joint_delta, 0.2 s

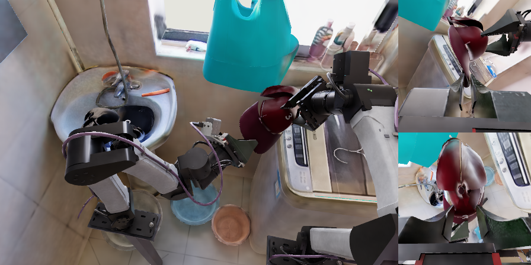R joints 8 73 79 -55 -11 48, 306 -166 751, 61 28 -74, -38 -72 -58, 48. L joints -66 89 24 75 -32 -36, 229 -70 688, 82 -55 15, -50 -57 65, 12. Camera -200 -7 1288, 58 12 -80, 19 -98 0

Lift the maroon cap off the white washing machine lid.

R500500500500500500459 L500500500502508502488
